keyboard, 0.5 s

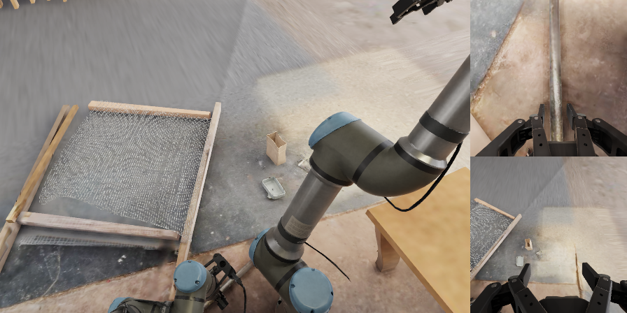R 422 385 774, -13 85 52, 93 -8 35, 88. L -57 1087 343, 20 96 18, 67 0 -74, 42. Camera 1107, 0 76 65, 100 0 0

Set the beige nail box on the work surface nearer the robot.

L> a1 r47 w1 z18
